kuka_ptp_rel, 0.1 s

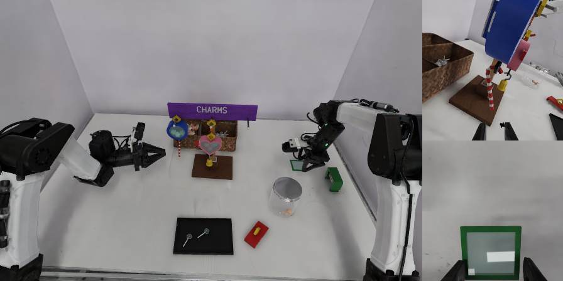R joints 1 127 103 -64 -15 -87, 431 -348 59, 1 26 -97, 100 -4 0, 52. L joints -13 126 52 69 61 -16, 411 154 117, 27 -96 -4, -90 -27 34, 16. Camera -163 -11 691, 75 0 -67, 2 -100 2

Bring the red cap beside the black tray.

R: PTP_REL {A1 0.00, A2 -0.06, A3 0.06, A4 -0.10, A5 0.00, A6 0.00}
R: GRIP(48.5)
